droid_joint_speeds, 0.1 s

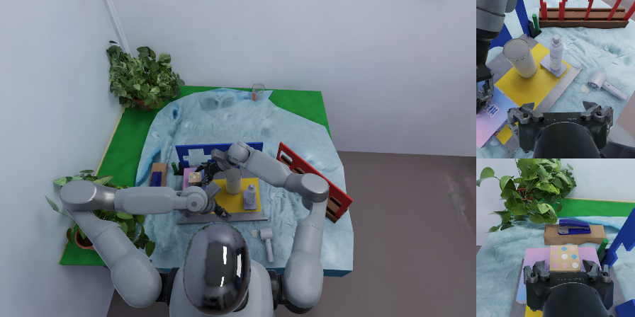R joints 13 75 -64 67 51 -22 -46, 528 174 200, -5 72 -69, 100 8 1, 77. L joints -34 -41 76 -130 -139 39 -51, 363 29 239, 30 -30 -91, -71 -71 0, 97. Camera -132 -40 1397, 55 1 -84, 2 -100 1

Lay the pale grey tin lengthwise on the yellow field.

[0.14, -0.25, 0.04, 0.20, 0.04, -0.06, -0.13, 0.24, -0.09, 0.00, 0.11, -0.01, 0.02, -0.04, 0.06, 0.04]
